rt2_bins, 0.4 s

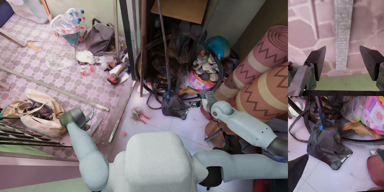R 420 -345 441, 54 12 -83, 27 -96 3, 101. L 288 543 76, -28 20 -94, -57 -82 -1, 52. Camera 25 22 1514, 39 -1 -92, -8 -100 -2

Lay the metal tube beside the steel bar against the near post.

0 128 128 128 128 128 128 0 126 132 124 128 130 128 124
